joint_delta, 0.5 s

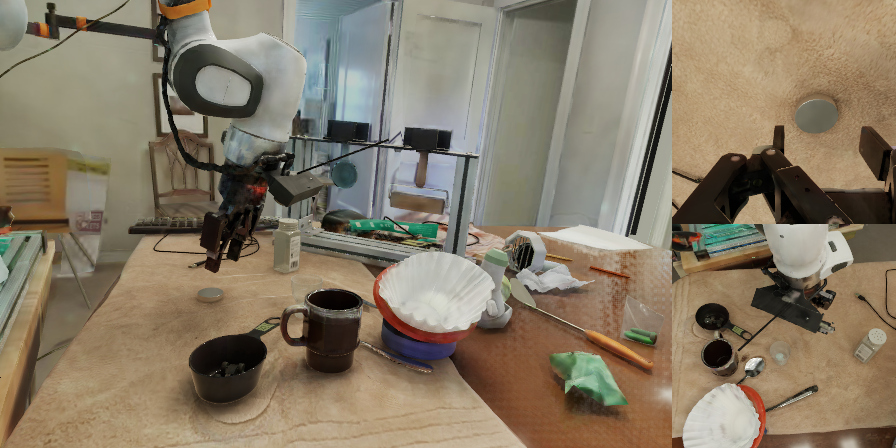R joints -51 17 44 -153 -6 153 -138, 355 18 68, -19 20 -96, -69 -72 -1, 60. Camera 209 -652 295, 45 86 -22, 89 -45 7

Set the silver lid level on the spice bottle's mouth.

R510503489490488512526501
